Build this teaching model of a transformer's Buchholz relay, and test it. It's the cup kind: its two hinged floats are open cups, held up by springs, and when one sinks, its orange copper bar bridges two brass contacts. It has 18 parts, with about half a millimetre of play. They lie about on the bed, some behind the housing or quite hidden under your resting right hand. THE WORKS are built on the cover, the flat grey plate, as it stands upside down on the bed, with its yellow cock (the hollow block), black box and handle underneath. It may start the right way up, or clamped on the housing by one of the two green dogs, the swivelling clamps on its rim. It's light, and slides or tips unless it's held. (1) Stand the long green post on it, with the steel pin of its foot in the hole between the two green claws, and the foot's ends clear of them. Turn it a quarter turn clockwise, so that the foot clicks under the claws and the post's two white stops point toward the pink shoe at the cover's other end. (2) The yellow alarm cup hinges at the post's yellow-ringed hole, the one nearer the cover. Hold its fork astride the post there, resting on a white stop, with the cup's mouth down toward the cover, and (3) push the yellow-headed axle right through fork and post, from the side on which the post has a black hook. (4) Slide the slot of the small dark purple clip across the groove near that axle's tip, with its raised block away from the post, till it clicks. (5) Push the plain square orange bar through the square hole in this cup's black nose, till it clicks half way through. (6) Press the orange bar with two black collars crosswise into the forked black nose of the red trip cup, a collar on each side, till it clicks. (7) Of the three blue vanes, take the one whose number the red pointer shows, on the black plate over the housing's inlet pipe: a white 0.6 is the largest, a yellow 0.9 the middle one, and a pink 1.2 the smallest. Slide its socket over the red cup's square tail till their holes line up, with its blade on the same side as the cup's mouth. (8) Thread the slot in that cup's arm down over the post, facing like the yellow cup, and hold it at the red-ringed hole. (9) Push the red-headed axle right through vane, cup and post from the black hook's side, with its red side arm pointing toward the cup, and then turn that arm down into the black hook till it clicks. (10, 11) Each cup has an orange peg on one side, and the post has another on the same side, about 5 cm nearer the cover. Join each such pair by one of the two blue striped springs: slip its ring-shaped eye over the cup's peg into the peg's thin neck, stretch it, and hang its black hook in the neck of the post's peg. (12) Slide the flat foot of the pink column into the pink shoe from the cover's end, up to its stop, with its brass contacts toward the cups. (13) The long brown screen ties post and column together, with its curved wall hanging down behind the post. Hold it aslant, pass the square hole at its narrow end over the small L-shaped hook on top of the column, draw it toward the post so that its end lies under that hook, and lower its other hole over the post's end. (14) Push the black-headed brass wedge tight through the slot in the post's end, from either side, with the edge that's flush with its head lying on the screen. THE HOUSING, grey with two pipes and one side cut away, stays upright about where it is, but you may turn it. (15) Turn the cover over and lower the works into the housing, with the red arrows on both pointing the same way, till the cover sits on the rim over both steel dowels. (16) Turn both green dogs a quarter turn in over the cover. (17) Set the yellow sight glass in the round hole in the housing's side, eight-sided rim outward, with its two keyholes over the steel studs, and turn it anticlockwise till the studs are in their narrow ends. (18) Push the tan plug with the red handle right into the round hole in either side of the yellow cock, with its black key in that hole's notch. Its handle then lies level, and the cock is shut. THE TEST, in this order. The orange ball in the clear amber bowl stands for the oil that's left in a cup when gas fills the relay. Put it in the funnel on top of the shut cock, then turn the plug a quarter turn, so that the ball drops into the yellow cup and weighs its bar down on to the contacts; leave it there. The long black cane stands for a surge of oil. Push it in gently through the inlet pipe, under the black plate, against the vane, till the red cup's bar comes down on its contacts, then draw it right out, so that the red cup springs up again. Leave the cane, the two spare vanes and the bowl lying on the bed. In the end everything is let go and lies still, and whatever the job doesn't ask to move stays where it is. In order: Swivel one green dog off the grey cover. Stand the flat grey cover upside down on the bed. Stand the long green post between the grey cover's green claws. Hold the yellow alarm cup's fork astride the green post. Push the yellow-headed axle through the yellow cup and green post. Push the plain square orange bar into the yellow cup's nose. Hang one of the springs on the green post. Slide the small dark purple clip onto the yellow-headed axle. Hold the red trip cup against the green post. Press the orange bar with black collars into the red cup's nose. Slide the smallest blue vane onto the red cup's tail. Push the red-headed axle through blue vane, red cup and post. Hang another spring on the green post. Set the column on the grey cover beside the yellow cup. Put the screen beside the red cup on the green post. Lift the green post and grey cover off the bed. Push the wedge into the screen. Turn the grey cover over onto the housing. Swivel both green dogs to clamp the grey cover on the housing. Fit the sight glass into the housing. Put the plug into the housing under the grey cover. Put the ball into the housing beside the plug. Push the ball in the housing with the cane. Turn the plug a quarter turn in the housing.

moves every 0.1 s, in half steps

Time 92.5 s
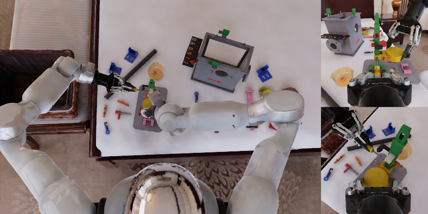C572 R493792346473587542585501552064e600703310 L478789362586551492489501401015e391706297

L512498498
L514498497
L516498497
L518498497
L518496498
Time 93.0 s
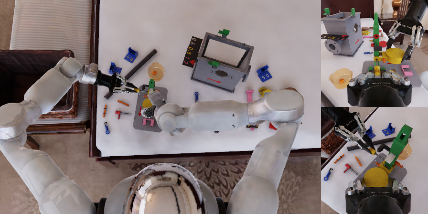C572 R492791346473587542585501552064e600703311 L480789361586551491489501401015e391706297

L520496498
L520496498
L520496498
L520496498
L520496498
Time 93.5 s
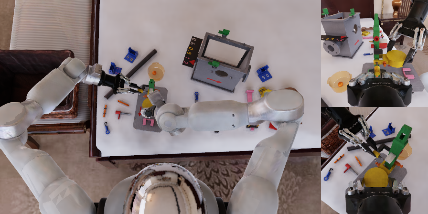C572 R492791346473587542585501552064e600703311 L484789361586551491489501401015e392706298

L520496498
L520496498
L520496498
L518496498
L514496499
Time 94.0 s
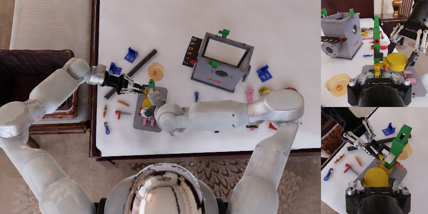C572 R492791346473587542585501552064e600703311 L488789360586551491489501401015e393706299

L514496499
L516496499
Re498490502 L514496499
Re498490502 L508496500
L506496501
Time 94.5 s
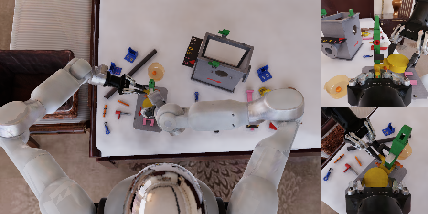C572 R493792346473587542585501552064e600702311 L490789360586551491489501401015e393706299

L506496501
L506496501
L506496501
L506496499
L506496499
L506496499
L506496499
L506496499
L504496499
L504496499
L504496499
L504496499500500500514
L504496499500500500510
L504496499500500498508
hold
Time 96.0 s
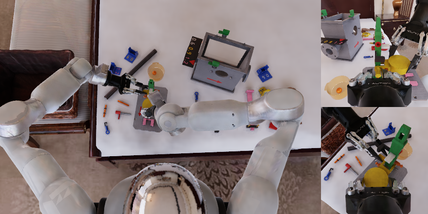C572 R492792346473587542585501553064e600701311 L490789361586551492490501401024e393706299

hold
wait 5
L478488502
L454476505
L432486516504502509500
L424504519507504515500
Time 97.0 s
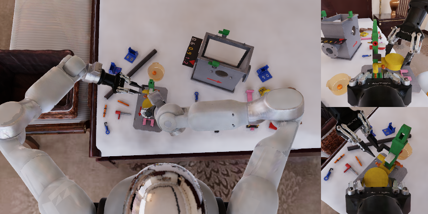C572 R492792346473587542585501553064e600701311 L483786360584553489486501401024e391704298

L428526516508510521500
L428544516507512525500
L444538515506508521500e510502508
L444538515508508521500e507502507
L437544512509510523500
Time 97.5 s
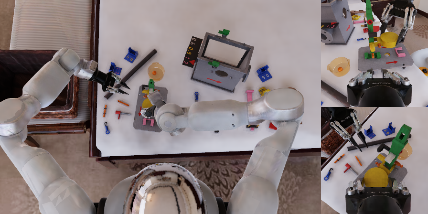C572 R492792346473587542585501553064e600701311 L468796362572568484475504403024e393703300

L445540511506510521500
L443538513506510521500
L441540512507512523500
L443536511506510521500
L465518511504504511500
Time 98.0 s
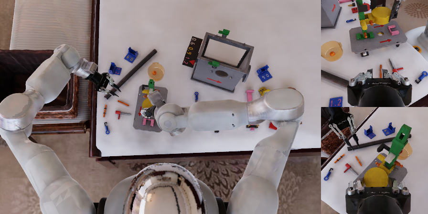C572 R492792346473587542585501553064e600701311 L457805363557580481464503407024e397702304

L469516510504502509500
L467520509504504511500
L469518508504504511500
L473514509504502509500
L475510509504502507500
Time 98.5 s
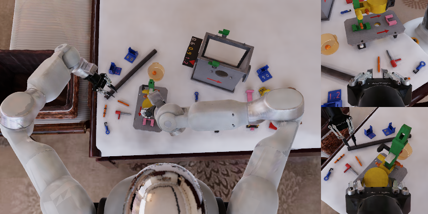C572 R492792346473587542585501553064e600701311 L452809364551584481460503408024e398702305

L477508507504502507500
L479508508503502505500
L481508508501502506500
L479510506502500508500
L482508503
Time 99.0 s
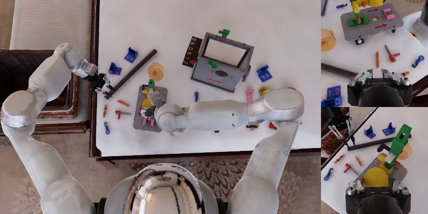C572 R492792346473587542585501553064e600701311 L449811364546586481458502409024e399702306

L486504503
L487500505
L487500505
L489500504
L489500506
L489500506
L489500504
L491500504
L491500504
L491500504
L491500504
L491500504
L489500504
L499516496
L511530492
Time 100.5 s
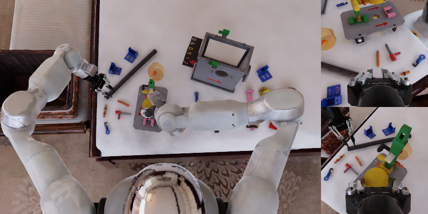C572 R492792346473587542585501553064e600701311 L450813364546587482458503409024e399702305

L509528486
L508524488
L507524495
L509524492
L505520495
